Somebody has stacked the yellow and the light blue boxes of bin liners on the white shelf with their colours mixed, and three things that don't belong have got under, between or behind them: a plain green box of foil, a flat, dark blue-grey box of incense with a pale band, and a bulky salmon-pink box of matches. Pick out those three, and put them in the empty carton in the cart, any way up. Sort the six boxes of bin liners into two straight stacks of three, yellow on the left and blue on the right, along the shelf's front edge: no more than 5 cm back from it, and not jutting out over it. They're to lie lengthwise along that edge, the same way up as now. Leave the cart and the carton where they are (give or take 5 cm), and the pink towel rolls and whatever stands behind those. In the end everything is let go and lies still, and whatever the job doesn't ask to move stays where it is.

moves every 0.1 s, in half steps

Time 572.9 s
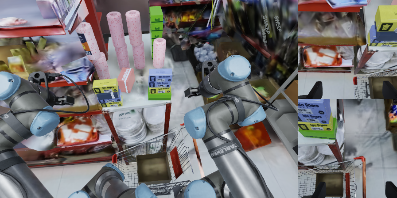C550 R552643371494588547599501511087 L399640358495587549599500511088

R481500505498506502500
R464500513495514503500
R428502524493526505500
R407502531491536507500
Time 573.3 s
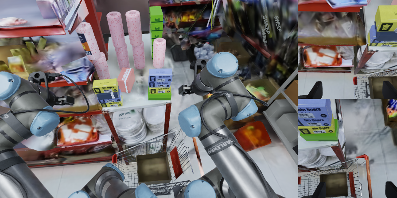C550 R544643374497590544600503499087 L399640358495587549599500511088

R383502538489542508500
R379502541488544510500
R377502541488544510500
R377502539488546510500
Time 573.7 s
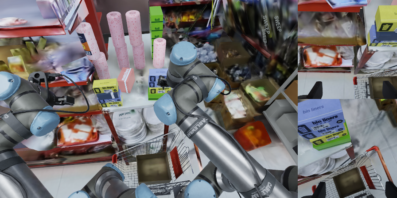C550 R522644381503593537595509471087 L399640358495587549599500511088

R377502539487546508500
R377502541487546508500
R377502541486544510500
R377504541488544510500
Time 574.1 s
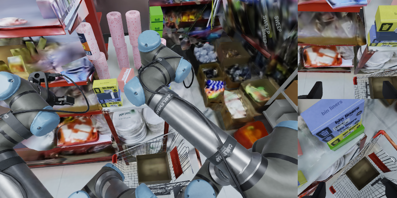C550 R499644389507596528582510444087 L399640358495587549599500511088

R375504538488544510500
R375504538488546510500
R375502538486546510500
R377502539486546510500
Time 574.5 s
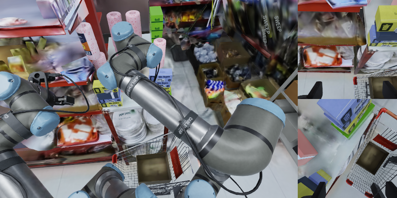C550 R476644396507598518562510422087 L399640358495587549599500511088

R375502538487544508500
R375504538488544510500
R373504540489544508500
R375504540488544510500
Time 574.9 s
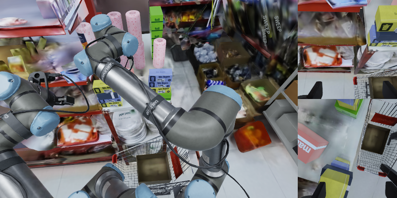C550 R453645403505600509536506407087 L399640358495587549599500511088

R379506539487542508500
R386506536489540508500
R413506526491532507500
R439506517493524505500
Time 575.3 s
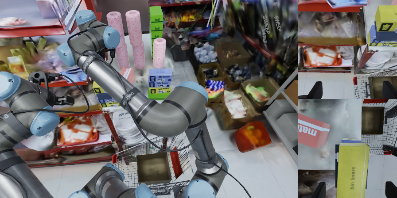C550 R434645409501600501513501401087 L399640358495587549599500511088

R473504508495512503500
R489502504
hold
hold
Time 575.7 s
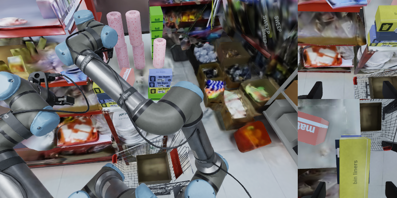C550 R432646410500600500510500400087 L399640358495587549599500511088

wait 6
R500526498500500500491
R500552498500502500491
R501578496500504500492
R499586496
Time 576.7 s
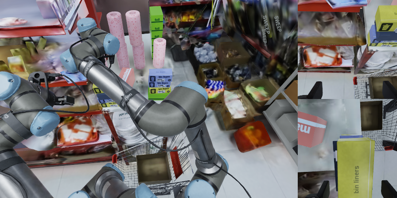C550 R432656410500600500508500400078 L399640358495587549599500511088

R501574496
R498556498
R498526500500500500460
R498510500500500500460
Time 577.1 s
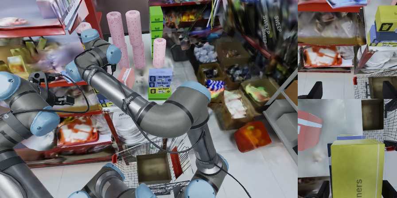C550 R432665409500600500508500400070 L399640358495587549599500511088

R500498500500500500460
R500496500500500500460
R500498500500500498460
R498498500500500500460
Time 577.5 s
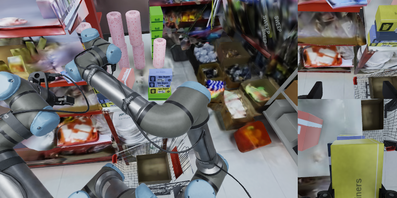C550 R432664409500600500508500400057 L399640358495587549599500511088

R498502500500500500460
hold
hold
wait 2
R502476500 L506506511498490498500
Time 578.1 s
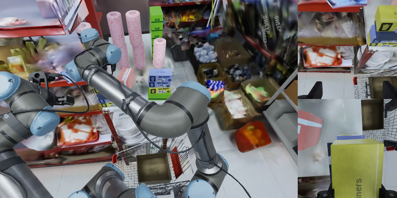C550 R432664409500600500508500400057 L399640358494587549599500512088

R502452500 L515510522495480495500
R539426498 L530522547492464489500
R575422497 L538528560488454486500
R620440493 L548534574488444484500
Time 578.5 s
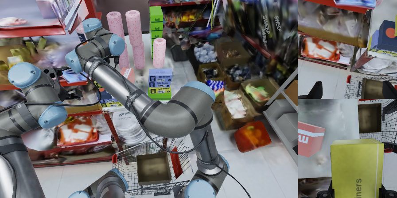C550 R441652409500600500508500400057 L404645367490590542594494535088

R638464494 L550534576486442484500
R653482492 L551536578486440482500
R653480492 L549536578486438482500
R651482490 L548536574484436482500
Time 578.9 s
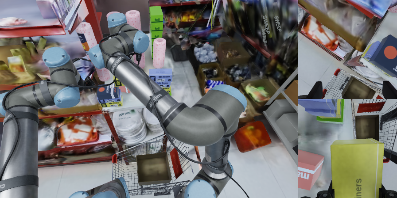C550 R468648407500600500508500400057 L414651381487595529572489569088

R651482492 L546536571484436482500
R651482492 L545536567484436482500
R651482492 L547536567484434482500
R651482490 L548536572484438482500
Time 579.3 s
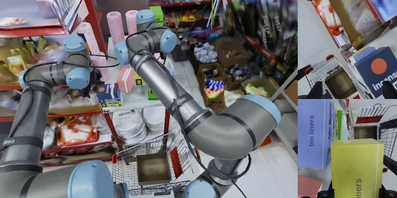C550 R496646406500600500508500400057 L422658394490598514536491593088

R651484490 L553538579484440482500
R651484490 L550534574486444484500
R651484490 L547528567486444484500
R639486492 L532516547490456488500
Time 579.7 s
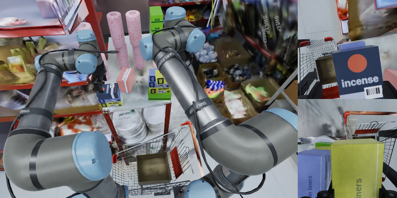C550 R524643404500600500508500400057 L431663407497600502500498600088

R626486492 L523510534491466491500
R590490495 L510502514497484495500
R559492495 L505502507498494498500
R525496498
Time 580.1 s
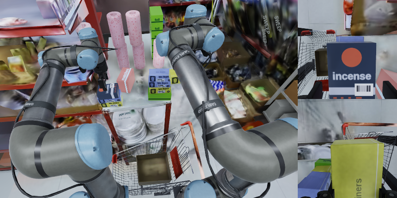C550 R540641404500600500508500400057 L433664410500600500489500599088

R510498497
hold
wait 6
L500518500
L500536500
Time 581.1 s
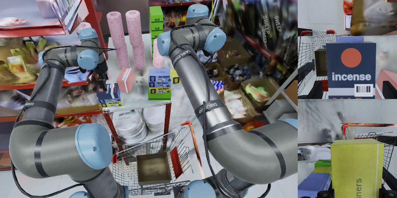C550 R541641404500600500508500400057 L433666410500600500489500599088

L500540500
L500530500
L500524500
L500524500
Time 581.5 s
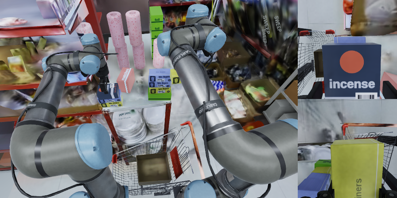C550 R541641404500600500508500400057 L433671410500600500489500599088

L500522500
L500522500
L500528498
L500532498
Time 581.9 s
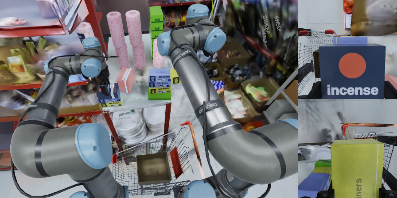C550 R541641404500600500508500400057 L433676410500600500489500599088

L500522500500500500460
L500508500500500500460
L500500500500500500460
L500500500500500500460
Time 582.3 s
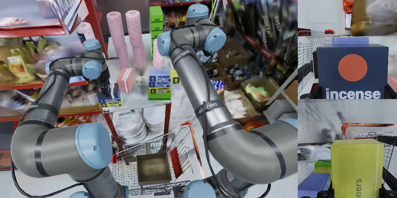C550 R541641404500600500508500400057 L433677410500600500489500599080

L500500500500500500460
L500500500500500500460
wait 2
L505478493
L508458485
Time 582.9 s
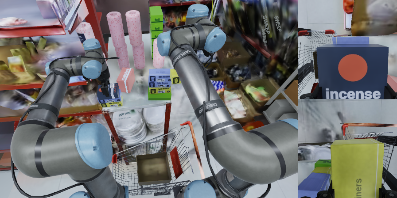C550 R541641404500600500508500400057 L433676409500600499489501599080

L530450448500512500490
L547460414502522500490
L563478384502530500490
L566490380502528500490
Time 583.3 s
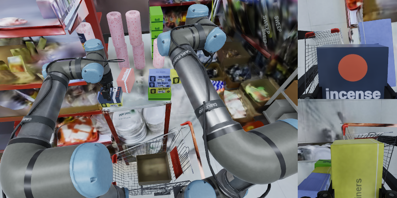C550 R541641404500600500508500400057 L442670393500600500503500600080

L570512383502532502490
L573528389502534502490
L572560411502534502490
L571582428502534500490
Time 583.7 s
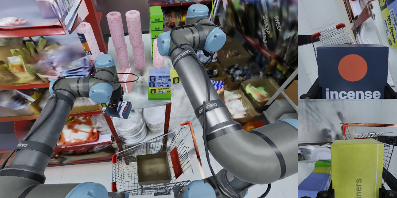C550 R541641404500600500508500400057 L455677374499600500524500597080

L563610455502532500490
L557620470502532500490
L552628487502528500490
L550630491502528502490
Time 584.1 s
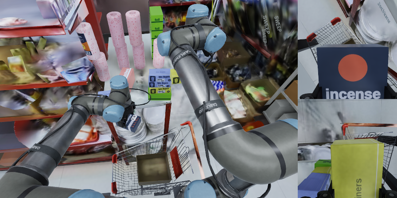C550 R541641404500600500508500400057 L466700369499600502543499590080

L550632493502528502490
L548632491500530502490
L550632491500530500490
L550632493500528500490
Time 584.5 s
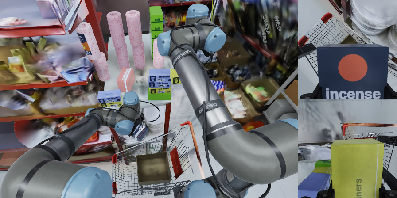C550 R541641404500600500508500400057 L475724368498600502559499581080

L550632493502528500490
L548632493502528500490
L546634491502530500490
L546634492500528502490
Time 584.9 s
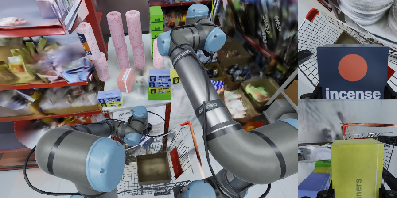C550 R541641404500600500508500400057 L484749366499600504573499568080

L546634492500528502490
L545634494500528502490
L543634496502530500490
L541636496502530500490
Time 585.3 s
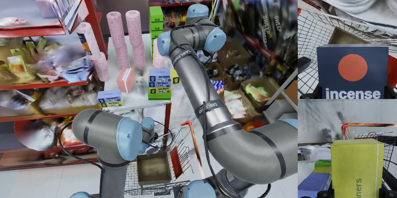C550 R541641404500600500508500400057 L492774365498600504584499554080

L539636496502528500490
L539636496500528500490
L539636498500528500490
L539636498502528500490
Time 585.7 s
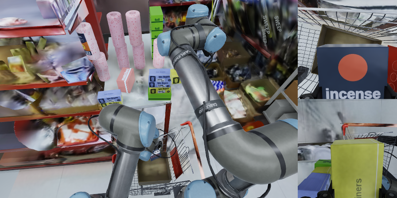C550 R541641404500600500508500400057 L499799364499600505593499537080

L539636498502528502490
L537636497502530502490
L535636497500530502490
L531638496500528500490
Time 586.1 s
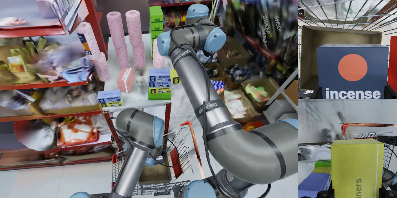C550 R541641404500600500508500400057 L506825364499600505598500519080

L525640498500520500490
L518644499502512500490
L510640499
L504634499
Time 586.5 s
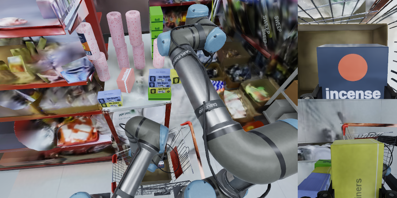C550 R541641404500600500508500400057 L509851364499600506599500512080

L500598500
L500570500
L502530502
L502514500
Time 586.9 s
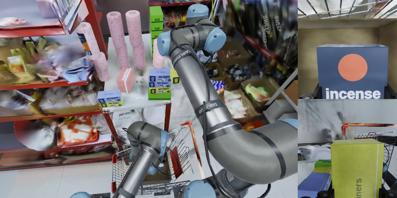C550 R541641404500600500508500400057 L509863363499600506599501512080

hold
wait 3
L498518502
L498540500
L496570499
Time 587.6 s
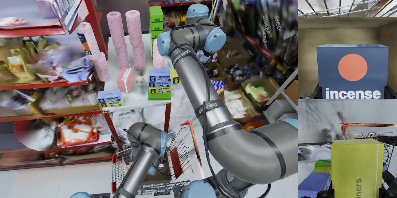C550 R541641404500600500508500400057 L509867363499600506599500512080

L498586500
L498596500
L498598498
L498588498
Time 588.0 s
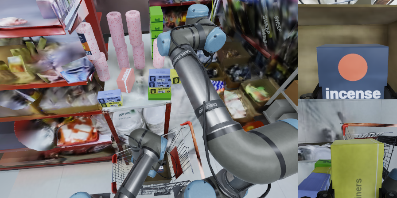C550 R541641404500600500508500400057 L509884364499600507599500512080

L498580498
L498560498
L498550498
L498534498
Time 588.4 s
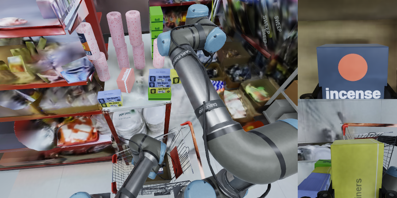C550 R541641404500600500508500400057 L509895364499600507599500512080

L500528498
L498514498498502500514
L498506498498502500508
L498502498498502500508
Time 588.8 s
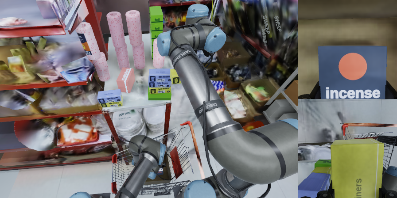C550 R541641404500600500508500400057 L509898363499600506599500511086

hold
hold
hold
hold
L501476496
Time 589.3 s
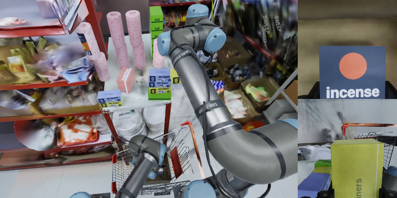C550 R541641404500600500508500400057 L509898363499600506599500511088

L501450496
L502402500
L503374505
L501350504
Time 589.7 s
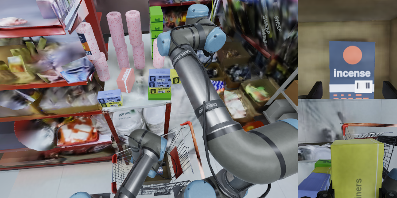C550 R541641404500600500508500400057 L508881362499600505599501511088

L501346504
L497342506502498498500
L495344505502496498500
L493346507502486498500
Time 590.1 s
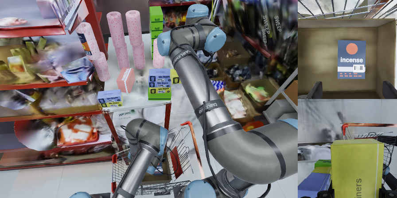C550 R541641404500600500508500400057 L507852362499600506599500513088

L493350509500480500500
L489350508500474500500
L487350508500474500500
L487350508500474498500
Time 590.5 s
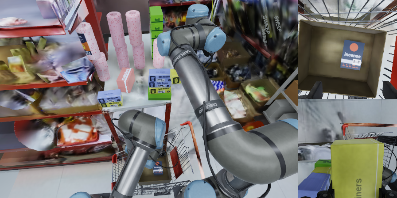C550 R541641404500600500508500400057 L505825363498600505596500528088

L486352510500474498500
L486352510500474498500
L487352508500472498500
L483352508500472498500
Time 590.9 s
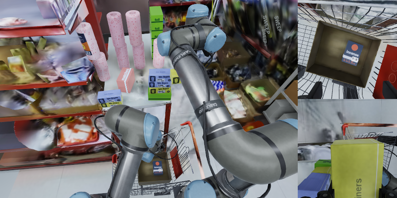C550 R541641404500600500508500400056 L502798364499600504590499544088

L478352509500472498500
L468354510500472500500
L462356511500472500500
L452362509500472500500
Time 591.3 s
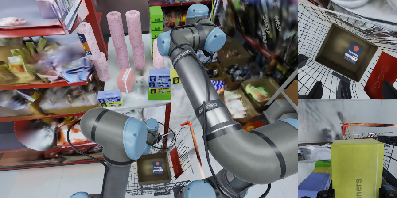C550 R541641404500600500508500400056 L496772365498600503580500560088

L444364510500472498500
L434368511500472498500
L428370512500472498500
L422374511500472500500
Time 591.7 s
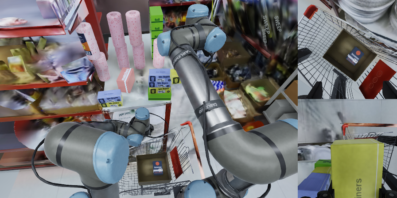C550 R541641403500600500508500400056 L483748367498600502568499573088

L420378511500472500500
L417378512500472500500
L415378514502472498500
L415378512502472498500
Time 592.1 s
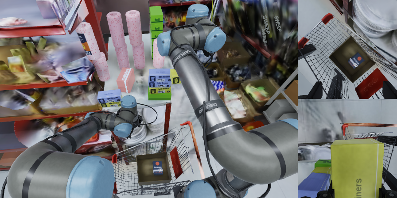C550 R541641403500600500508500400056 L468726369498600502554499584088

L415378512500474498500
L417378512500474500500
L415378512500472500500
L415378512500472500500
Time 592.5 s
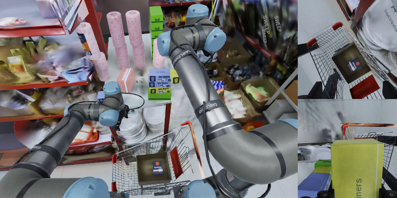C550 R541641403500600500508500400056 L452704370498600501539500592088

L413376514500474498500
L418376520500476498500
L420378525502476500500
L431386546500470500500
